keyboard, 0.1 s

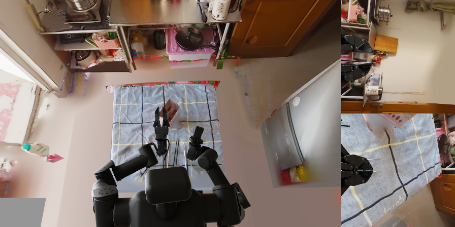R 173 1319 394, 21 76 61, 95 0 -32, 2. L -69 1105 492, -4 -21 98, 100 -9 3, 23. Camera 1377, -1 92 39, 100 1 0

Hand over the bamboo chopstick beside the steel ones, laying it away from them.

R> f2 s4 z14 L> z2
